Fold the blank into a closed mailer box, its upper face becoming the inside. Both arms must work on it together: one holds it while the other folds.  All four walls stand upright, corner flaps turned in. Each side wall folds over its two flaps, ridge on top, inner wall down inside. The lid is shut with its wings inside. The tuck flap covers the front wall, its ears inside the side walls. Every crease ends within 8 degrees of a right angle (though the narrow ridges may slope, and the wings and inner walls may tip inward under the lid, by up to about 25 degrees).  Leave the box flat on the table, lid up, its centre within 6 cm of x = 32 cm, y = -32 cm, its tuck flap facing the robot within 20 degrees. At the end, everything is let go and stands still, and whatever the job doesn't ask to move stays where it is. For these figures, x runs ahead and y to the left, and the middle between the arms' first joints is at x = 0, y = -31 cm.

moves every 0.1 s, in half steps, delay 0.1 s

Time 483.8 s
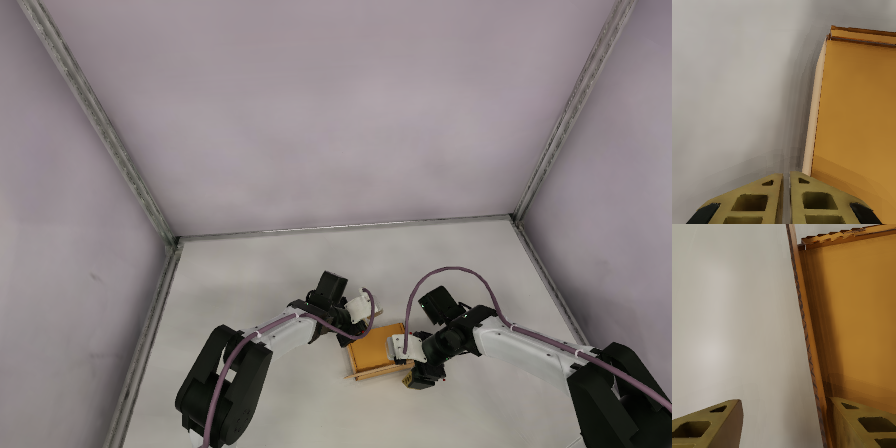C548 R532706325444582491491505600040 L513711356561576524537500407000

R502480492506504502500 L494512494
R502480494506504502500 L494510494
R502482496506504502500 L494512494
R502486496506504502500 L494512494
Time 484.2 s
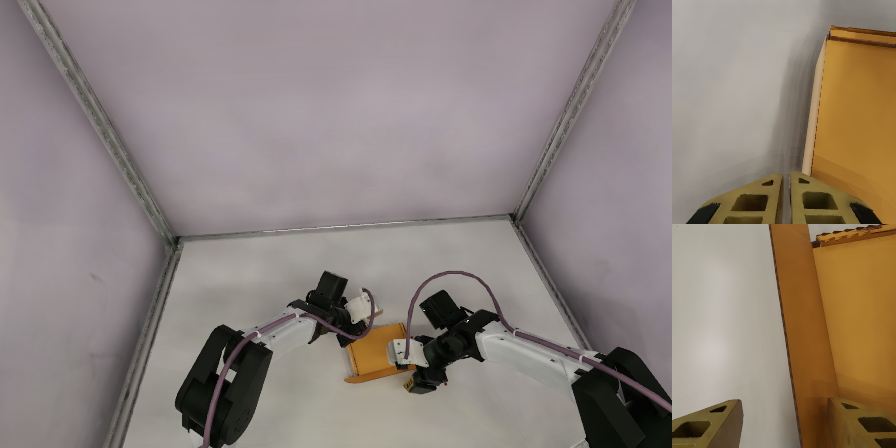C548 R532707323444582491491504599040 L513711355561576524537500407000

R502486496504504500500 L494512494
R500486496504506500500 L494510494
R502486498506506502500 L494512494
R504488498506506502500 L494510496
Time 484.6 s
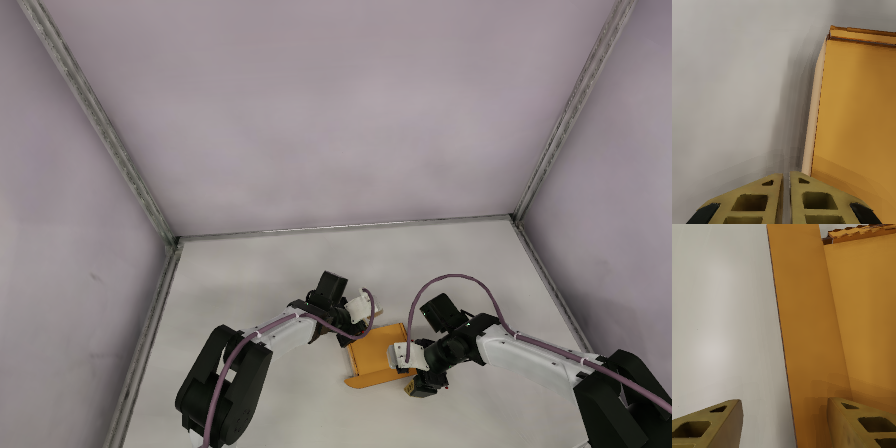C548 R532707321444582491490505599040 L513711355561576524537500407000

R504488500506506500500 L494512494
R502488504506506500500 L494512496
R500488504506506502500 L494512496
R502490504506506500500 L494512496
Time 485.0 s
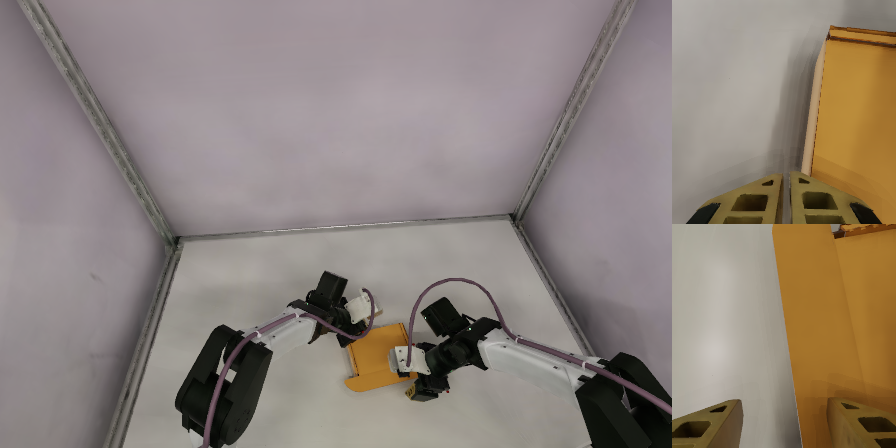C548 R533708319444582491490505599040 L513711355561576524537500407000

R502488504506506500500 L494510496
R500488506506506500500 L494510496
R502488506506506500500 L494510496
R502488506508506500500 L494512496
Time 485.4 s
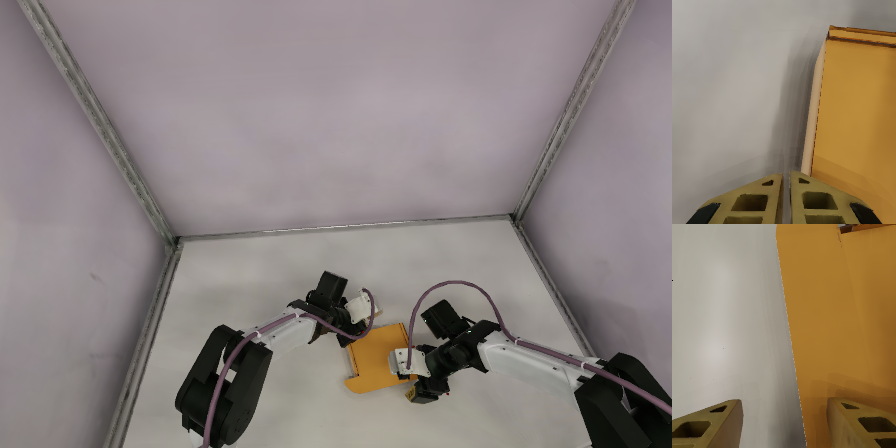C548 R533709319444582490491505599040 L513711355561576524537500407000

R502488506508506500500 L494510496
R502488508508506500500 L494510496
R501486510506506500500 L494510496
R501486510506506500500 L494512496
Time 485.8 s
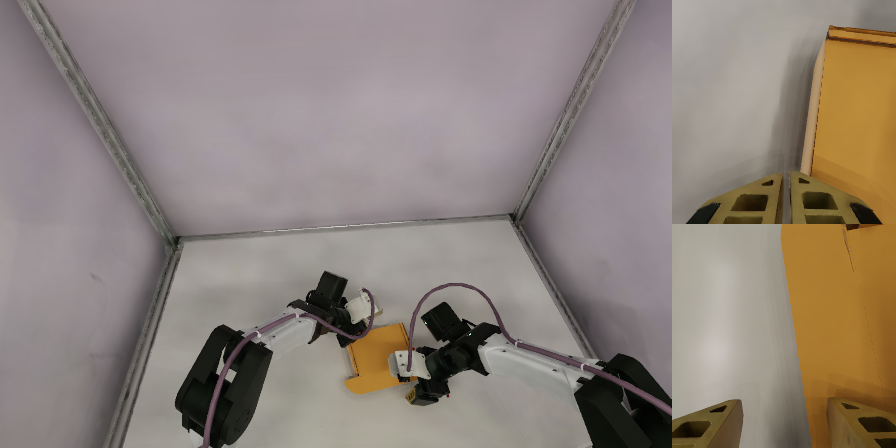C548 R533710318443582491491505599040 L513711355561576524537500407000

R501486510506506500500 L494512496
R503486510506506500500 L492510496
R503486510506506500500 L492510496
R504488508506504500500 L494512496
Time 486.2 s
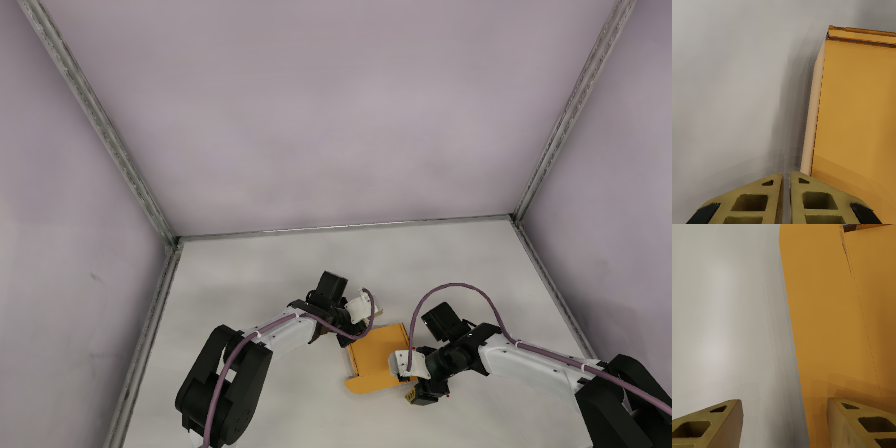C548 R533710318443582491491504600040 L513711355561576524537500407000

R504492508 L494510496
R504500506 L494512496
R504502504 L492510496
R504502504 L494510496
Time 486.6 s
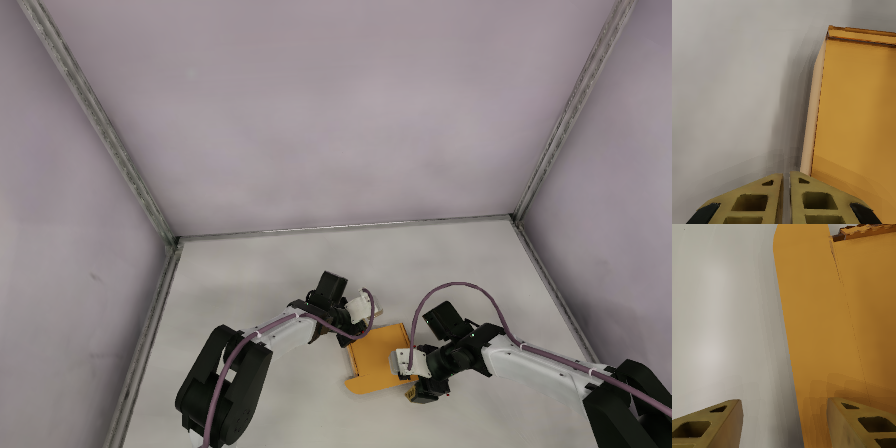C548 R533708319442581494492502600040 L513711355561576524537500407000

L494512496
L494512496
L492512496
L492510496
L492510498
R500492500 L494510496
R500482500 L494510496
R502470504 L494510496
R506458508 L492510498
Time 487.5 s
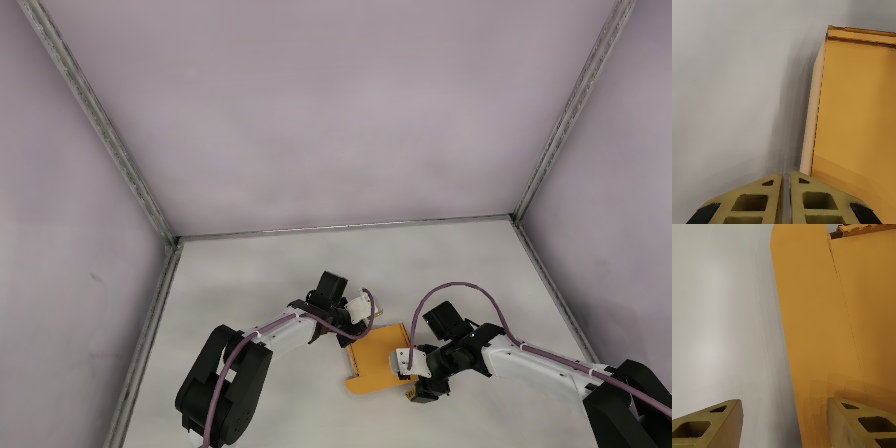C548 R533708319443582494492502600040 L514711355561576524537500407000

R521462525499502510500 L494510498
R538470538497502520500 L494510496
R548482541494502528500 L494510496
R542486534494498534500 L492510498
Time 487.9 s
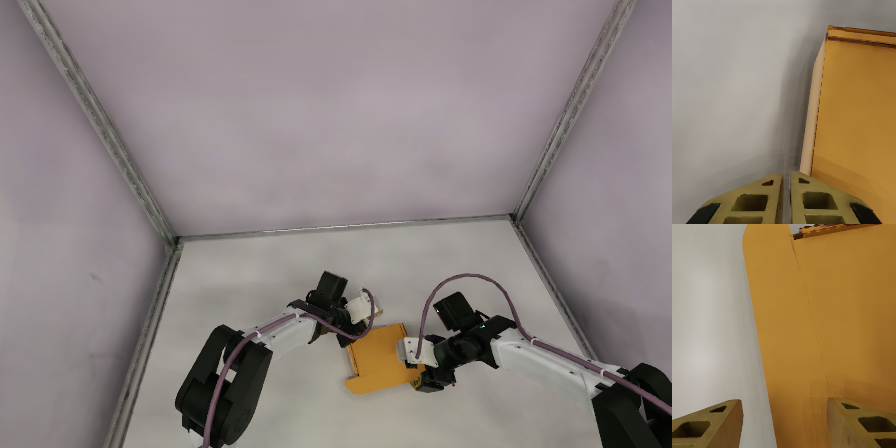C548 R537704325439579499497499600040 L514711355561576524537500407000

R519492513492492528500 L492510498
R513494511492490528500 L494510496
R511492511492490528500 L494510496
R517492515492494530500 L494510496
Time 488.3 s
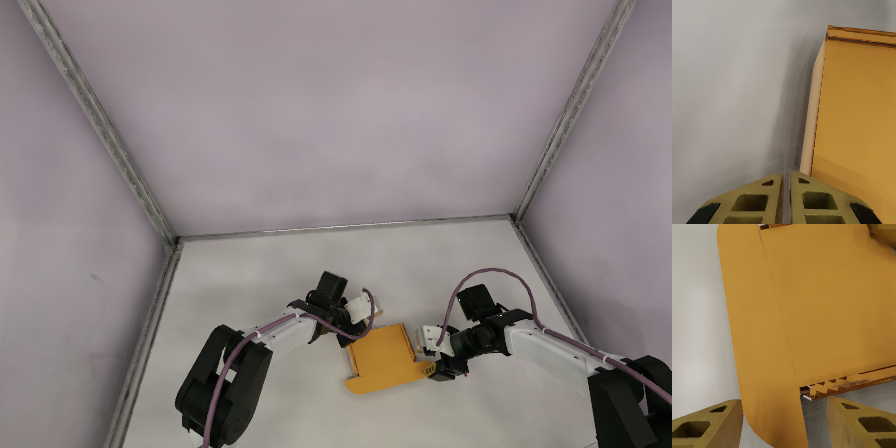C548 R543704330432573501499498600040 L514711355561576524537500407000

R509490511493494524500 L492510498
R500490506493492522500 L494510496
R496492508493492520500 L494510496
R499496510491496520500 L494510496
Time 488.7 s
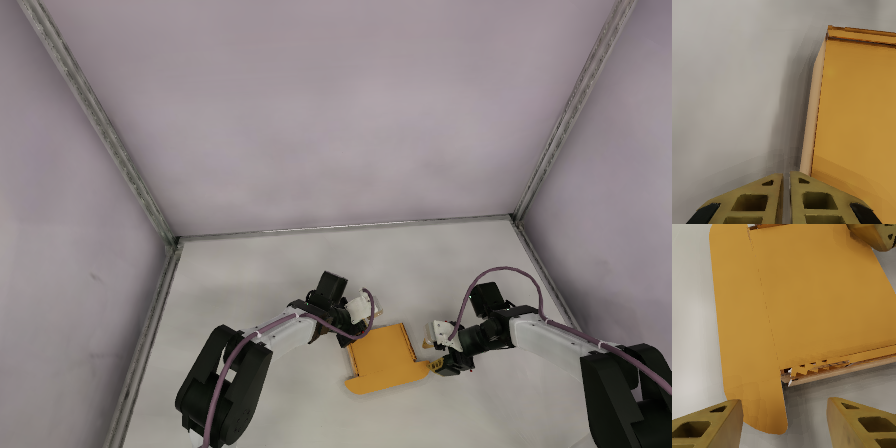C548 R546704333426567500499498600040 L514711355561576524537500407000

R502498508491498520500 L492510498
R500498508491498520500 L492510498
R499498512493498520500 L494510498
R499496514493498518500 L494510496
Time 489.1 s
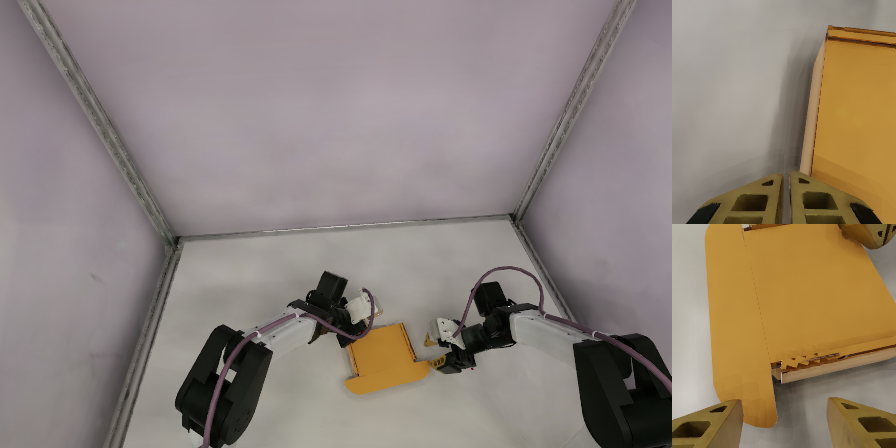C548 R548706335422563499499500600040 L514711355561576524537500407000

R497494512495498516500 L494510496
R494490508497496514500 L494510496
R492490504495496512500 L494510496
R494490504495498510500 L492512498
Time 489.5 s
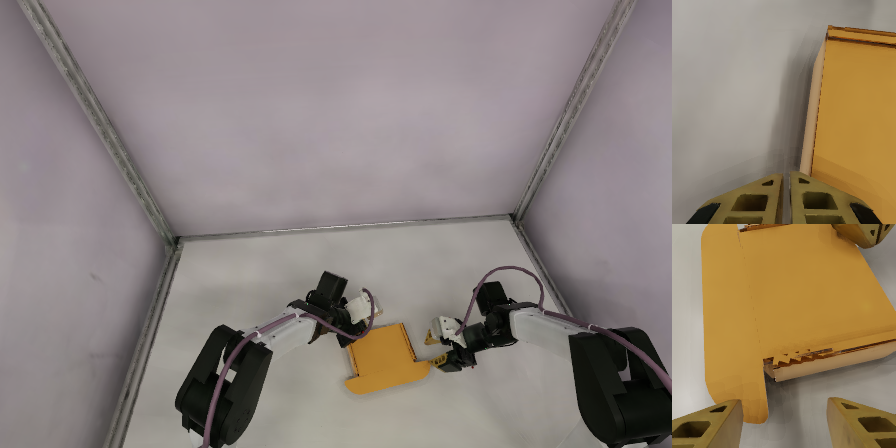C548 R548706336420561499499500600040 L514711355561576524537500407000

R494492504493498510500 L492510498
R494492502493498510500 L492510498
R496494500494498508500 L494510496
R498496494494500506500 L494510496
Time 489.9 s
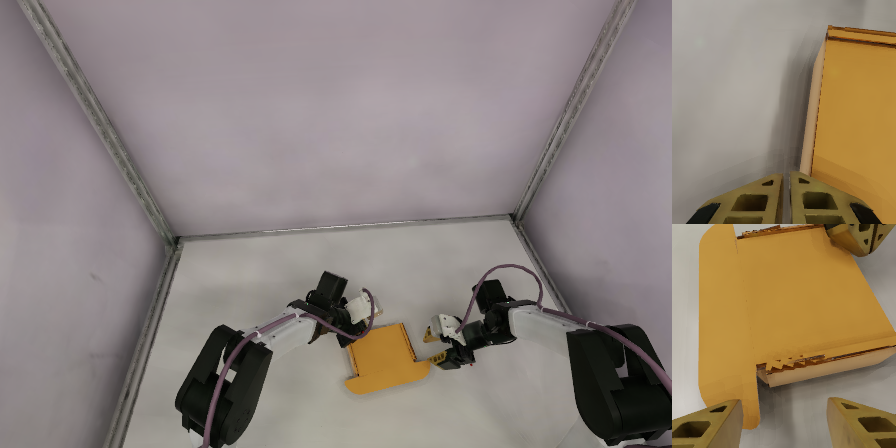C548 R548706337419558499498499600040 L514711355561576524537500407000

R498498492494500504500 L494510496
R500500494 L494510496
R500502496 L494510496
L492510498
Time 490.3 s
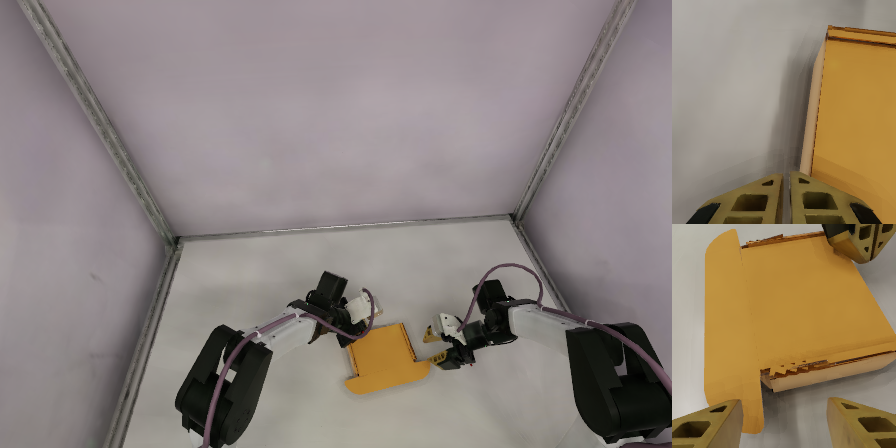C548 R547705336417556497498501600040 L514711355561576524537500407000

L492510498
L494510496
L494510496
R494508496 L494510496
R488516491 L492510498
R488520491 L492510498
R492524494 L492510498
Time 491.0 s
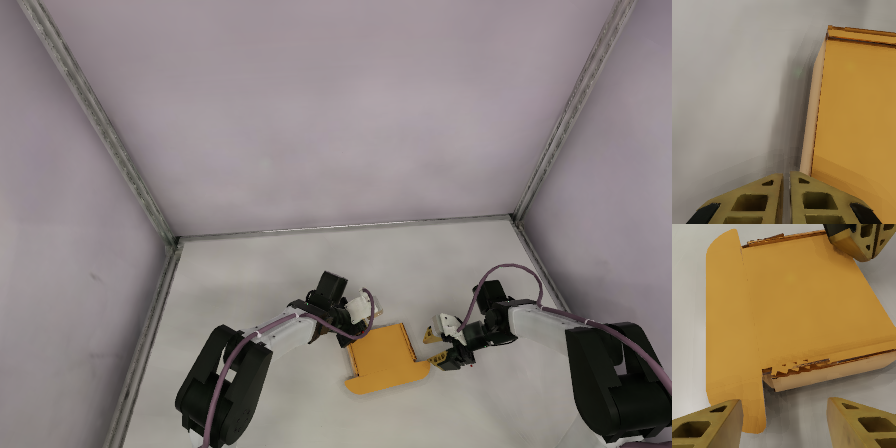C548 R547705336417556497498502600040 L514711355561576524537500407000

R492524496 L494510496
R492526498 L494510496
R492524496 L494510496
R494524496 L494510496
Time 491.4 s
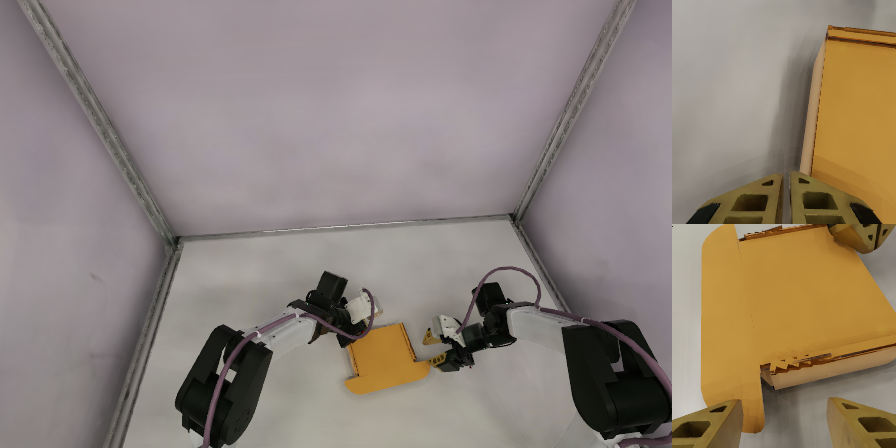C548 R547708336417556497499503600040 L514711355561576524537500407000

R494522496 L494510496
R496522496 L494510498
R496522496 L492510498
R496522496 L494510498
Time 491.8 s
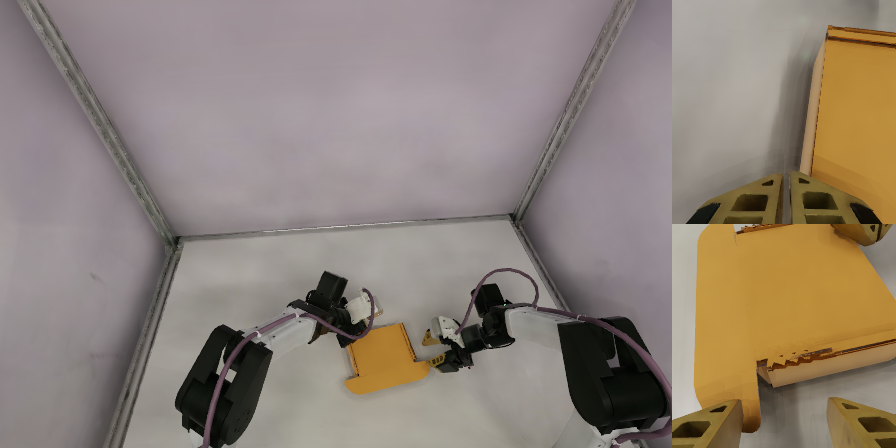C548 R547709337417556497499503600040 L514711355561576524537500407000

R496522496 L494510496
R494522496 L494510496
R494522496 L492512498
R494522496 L492510498
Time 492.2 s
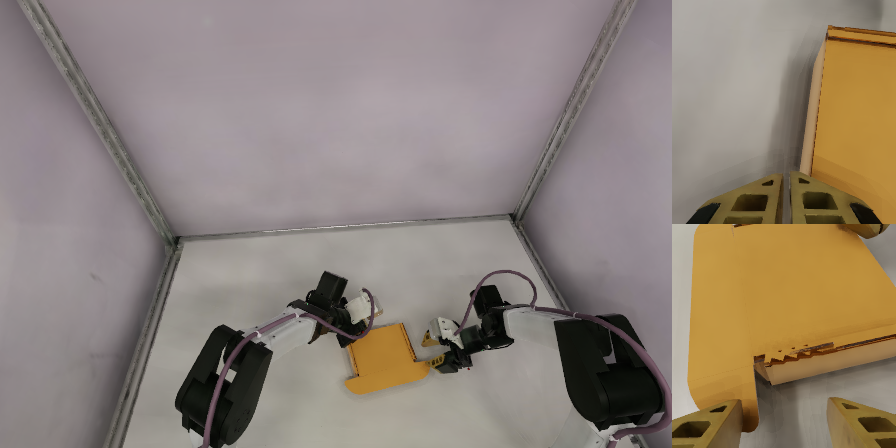C548 R547711337417556497499503600040 L514711355561576524537500407000

R492522496 L494510496
R490520495 L494510496
R488520493 L494510496
R488520493 L492510498
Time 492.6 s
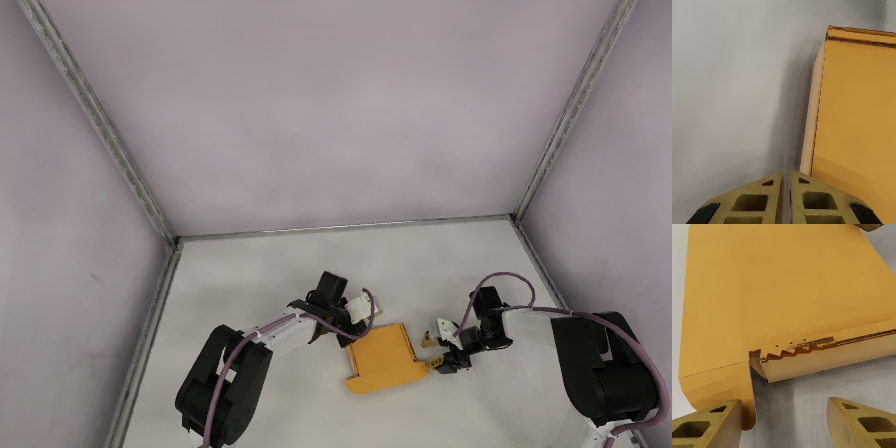C548 R547713337417556498499503600040 L514711355561576524537500407000

R486520491 L492510498
R486518493 L494510496
R486518493 L494510496
R488516493 L494510496
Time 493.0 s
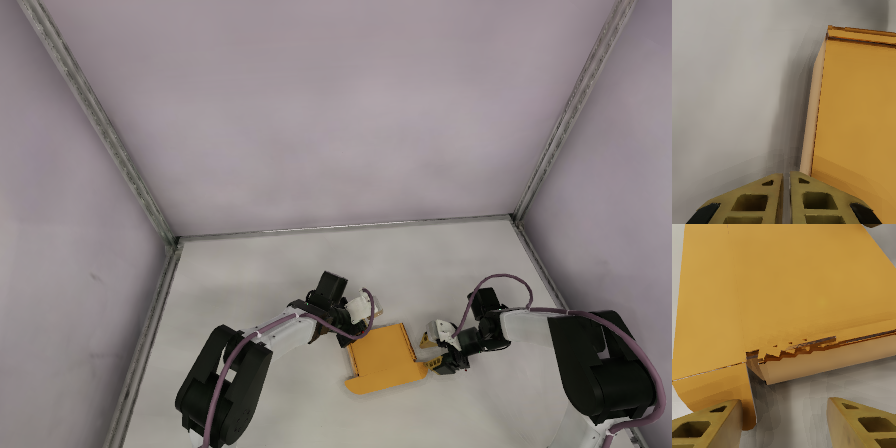C548 R547714337417556498499502600040 L514711355561576524537500407000

R488516491 L492510496
R490516491 L494510498
R489516489 L492510498
R488516491 L494510496
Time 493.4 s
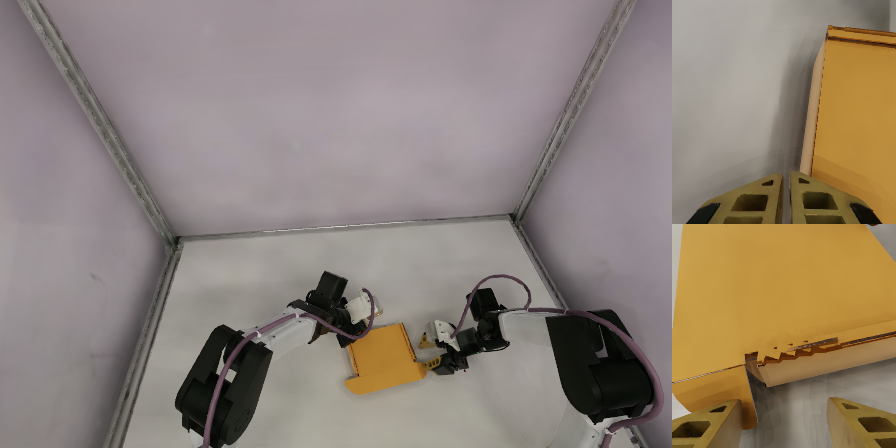C548 R546714337417556497499503600040 L514711355561576524537500407000

R491514489 L494510496
R490512491 L494510496
R492512492 L492510498
R492512492 L492510498
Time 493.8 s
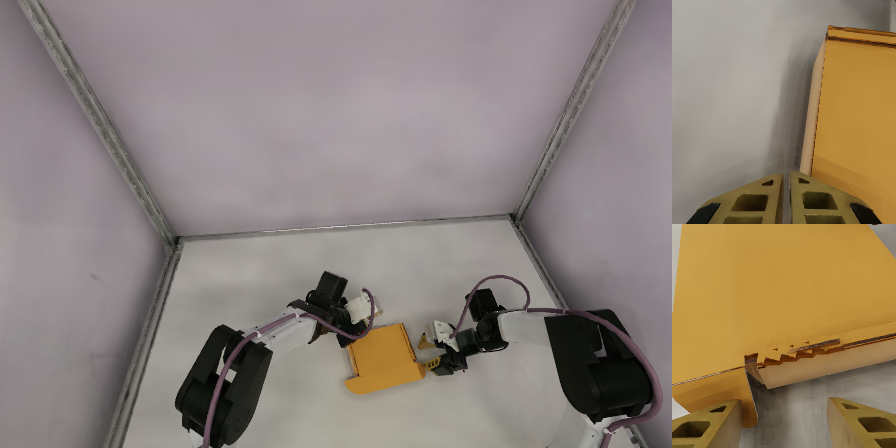C548 R546715337417556497499503600040 L514711355561576524537500407000

R494510494 L494510496
R498508498 L494510496
R500504502 L494510496
R502504502 L492512498
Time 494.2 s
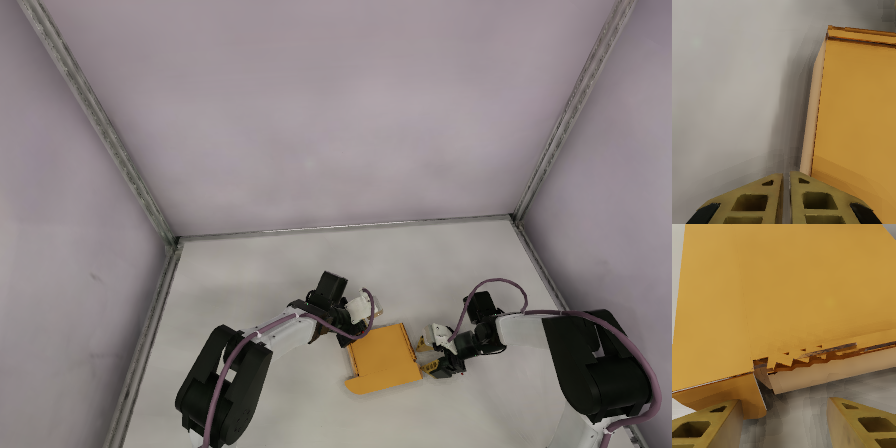C548 R545716336417556497498503600040 L514711355561576524537500407000

L492510498
R502504498 L494510496
L494510496
L494512496
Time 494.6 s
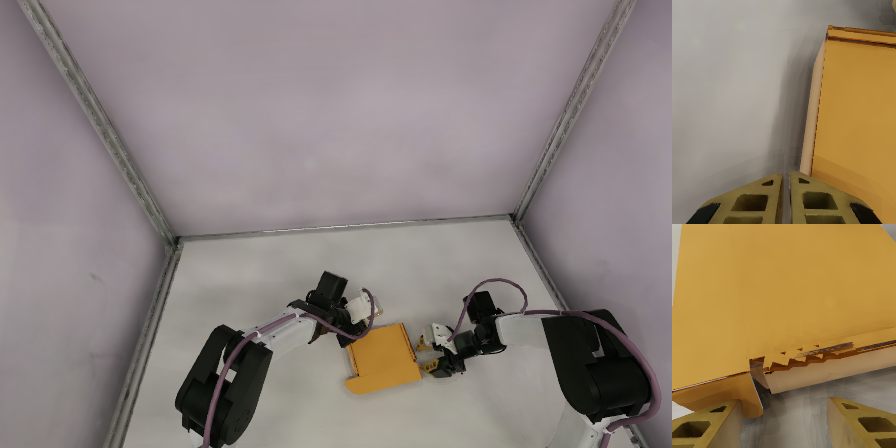C548 R545716336417556497498502600040 L514711355561576524537500407000

L492510498
L492510496
L494510496
L494510496
R498502500 L494510498
R498504500 L492510496
R496504500 L492510498
R498504500 L494510496
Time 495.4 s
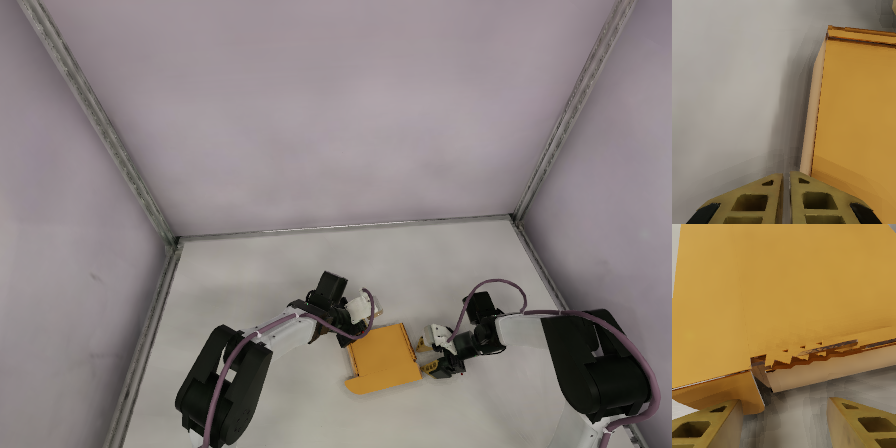C548 R545717336418557497498502600040 L514711355561576524537500407000

R498502502 L494510496
R498502502 L494510496
L492510498
L492510498
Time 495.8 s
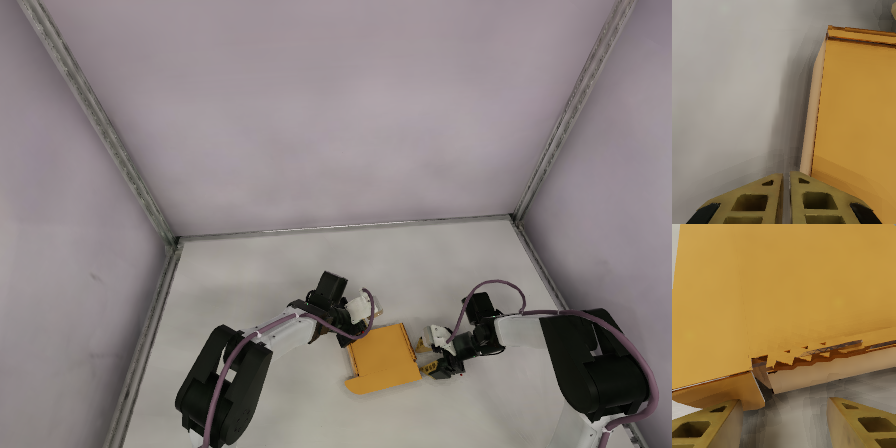C548 R544717336418557497498502600040 L514711355561576524537500407000

L494510496
L494510496
L494512496
L492510498
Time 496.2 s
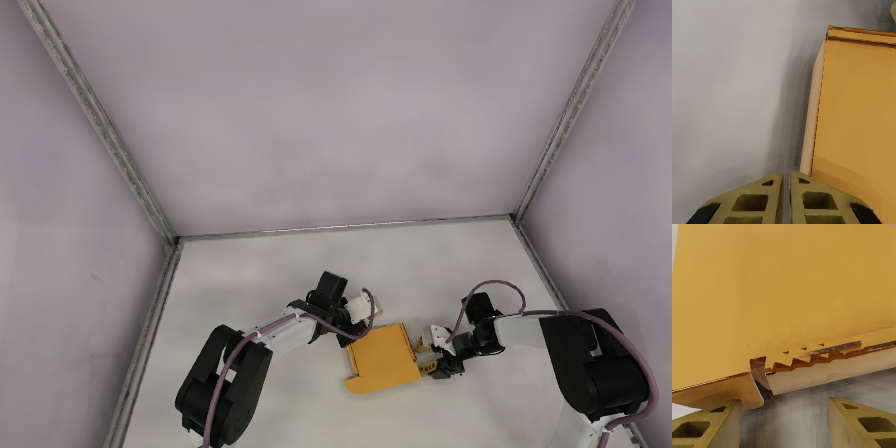C548 R544717336418557497498502600040 L514711355561576524537500407000

L494510496
L494510496
L494510496
L492510498
L492510498
L492510498
L494512496
L494510496
R498500500 L494510496
L494510496
R496500500 L494510498
L492510498
L492510498
R498500500 L494510496
R498500500 L494510496
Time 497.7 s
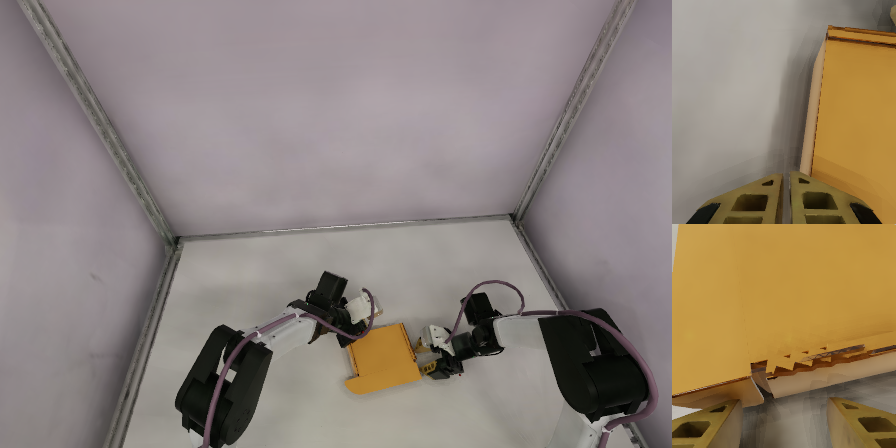C548 R544717336418557497498503600040 L514711355561576524537500407000

R496500500 L494510496
L492510498
L492510498
L494510496
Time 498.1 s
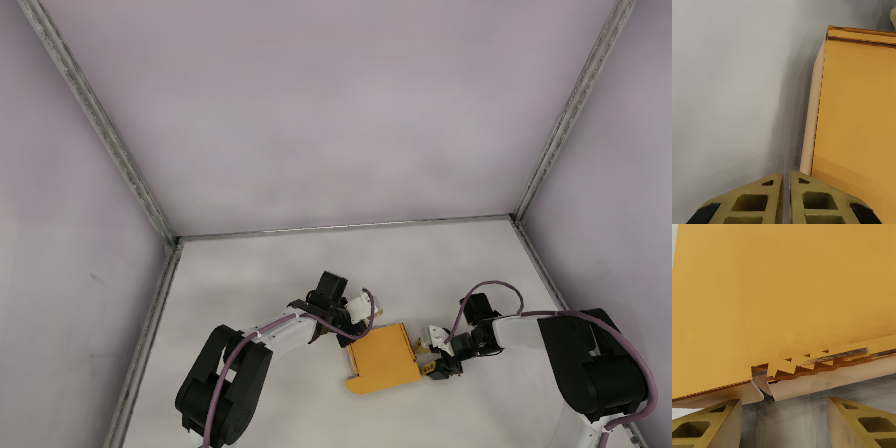C548 R543717335418557497498503600040 L514711355561576524537500407000

L494510496
L494510496
L492510498
L492510498
L494510496
L494510496
L494510496
L492510498
L494510496
L494510496
L494510496
L494510498
L492510498
L492510496
L494510496
L494510496
L494510496
L492510496
L492510498
L492512496
L494510496
L494510496
L492510496
L492510496
L494510496
L494510496
L492510498
L492510498
L494510496
L494510496
L494510496
L492510496
L492510498
R500498500500500500507 L492510498
R500498500500500500507 L494510496
L494510496
L494510496
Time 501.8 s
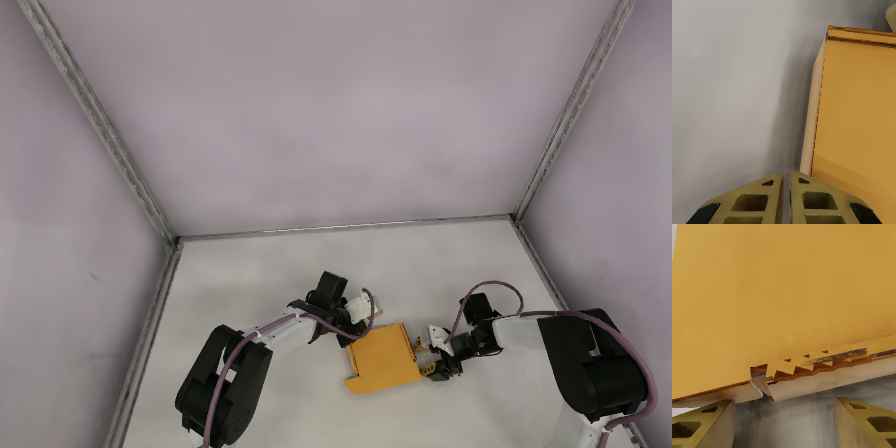C548 R543717335418557497498503600047 L514711355561576524537500407000

L492510496
L492510496
L494510496
L494510496
L492510498
L492510496
L492510496
L494510496
L494510496
L494510496
L492510496
L492510498
L494510496
L494510496
L494510496
R506498502 L492510498
R510498503 L492510496
R520496505 L494510496
R530492508 L494510496
R533466518500500494460 L494504498
R530438530501500490460 L496496500
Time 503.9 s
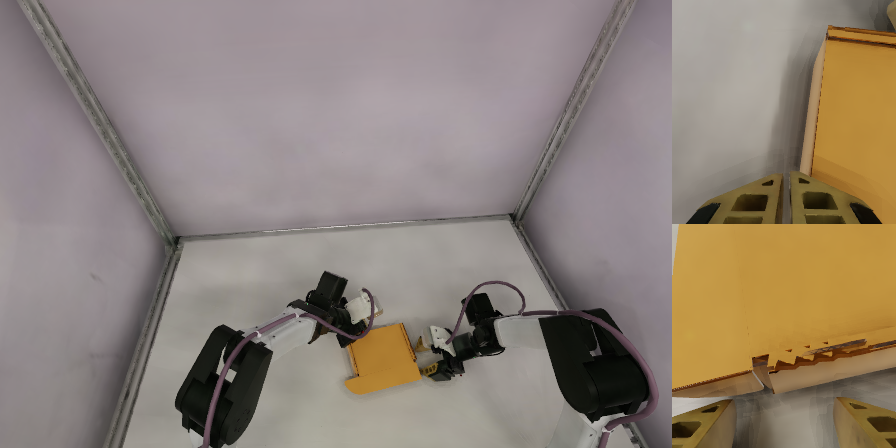C548 R544718335418557497498502600047 L514711355561576524537500407000

R523436527501498488473 L496492500
R504436532497498486500 L494474498
R488448535491500481500 L492456498
R466464542487500477500 L473448485502498498540
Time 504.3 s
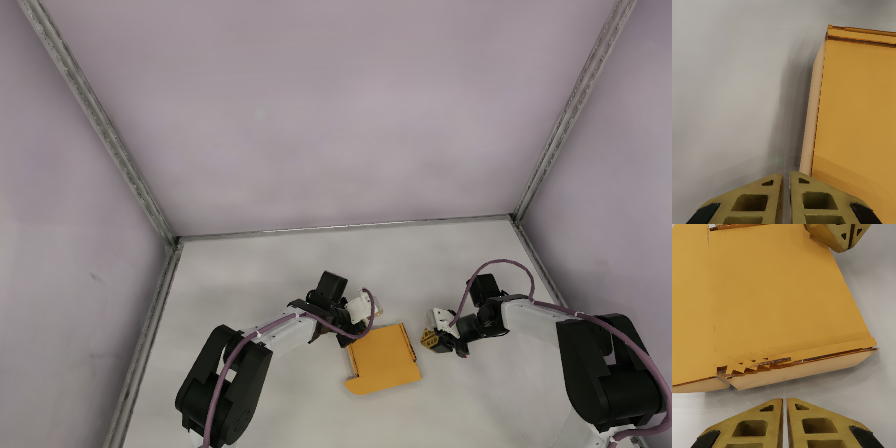C548 R546706344421561501498496600000 L513711355560576523537499407000

R448478543487500477500 L453442475506498492540
R454500528483502481500 L455440472509498488525
R455528522479506479500 L457432474515500483500
R449542521479506477500 L467422476521502479500
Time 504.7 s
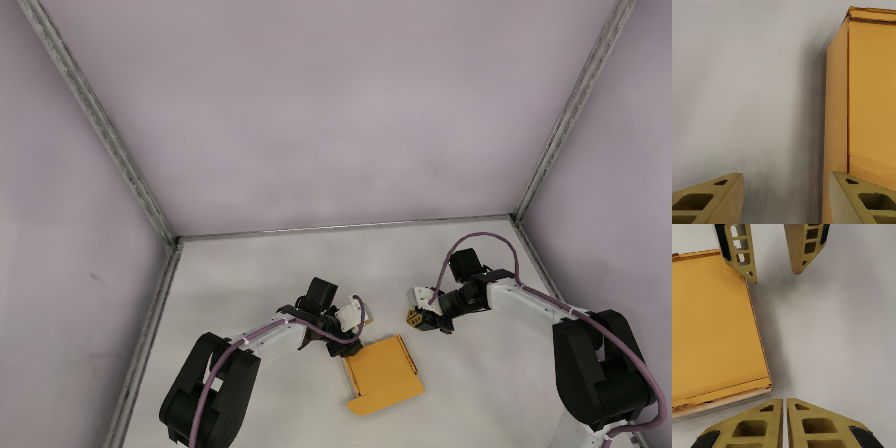C548 R538698352425566501495492599000 L507712349559578519538494408039

R453538519483506479500 L477418483525502477500
R443540521485506479500 L495418482531502476500
R441544521487506479500 L511418479536504470500
R447544521489506479500 L519418485536502472500
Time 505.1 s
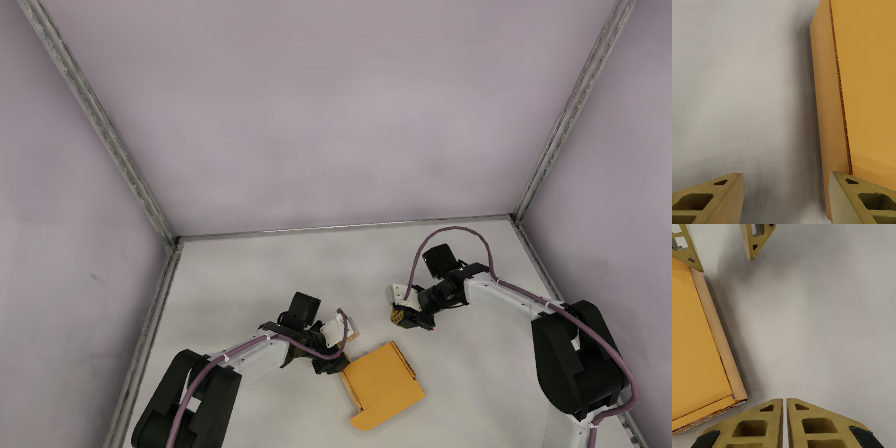C548 R528701354431572499494497600000 L499712338561577518539490409039

R471540512489506485500 L521420485534502470500
R496532508491508489500 L527422489534500470500
R508528508492506492500 L529424484534500470500
R508526508492504494500 L530424494531502474500
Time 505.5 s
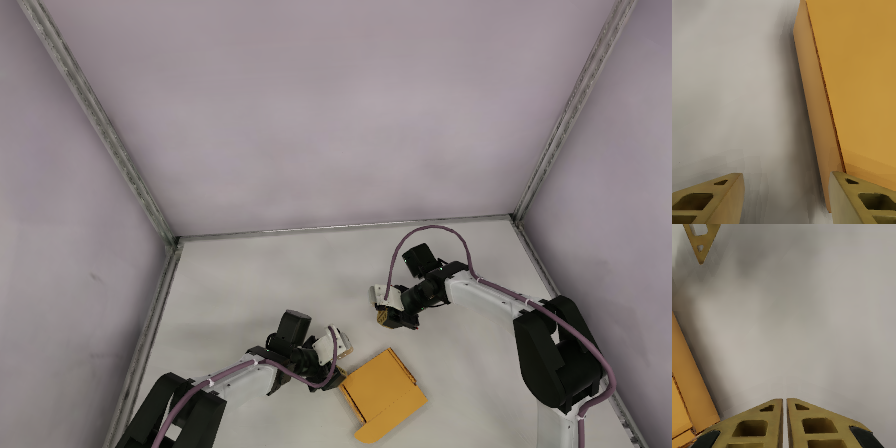C548 R521703355435576498495499600000 L497712330566572522540491409039

R508526508492504494500 L532434502529502476500
R508524508494504494500 L532440508527502477500
R508522506494502496500 L530444506527502477500
R506514502496502496500 L530448504525502479500
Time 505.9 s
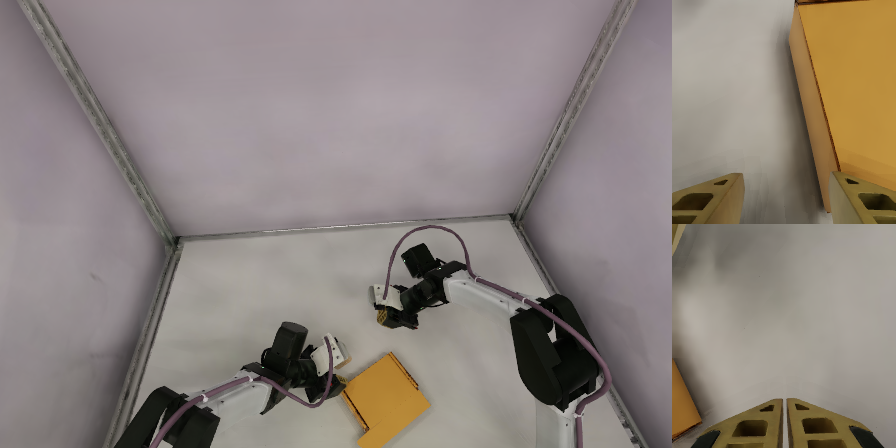C548 R521705356436577497496500600000 L497711327569567526540493409039

R506506502 L528454502521504481500
R504500502 L526458497519504483500
R504498502 L524462495517504485500
R502498502 L524464493517504487500
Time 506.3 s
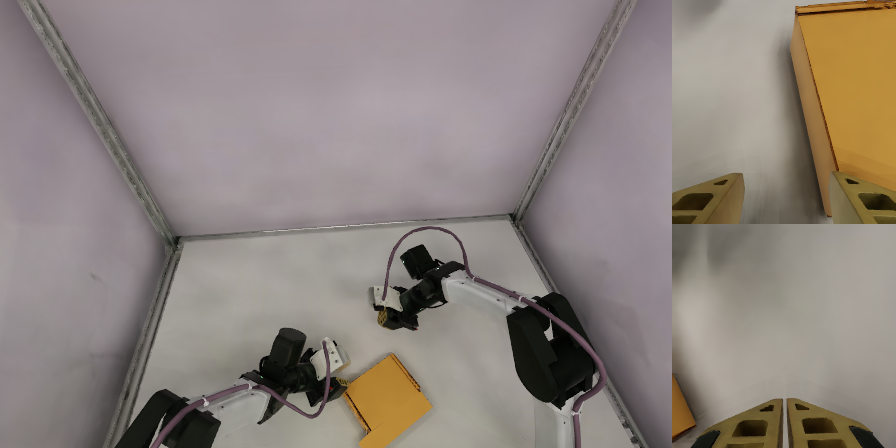C548 R522706356437578496496501600000 L498711326572563529541495409039

L522464497515504489500
L520464499513504491500
L518464501512504493500
L518466501512504493500
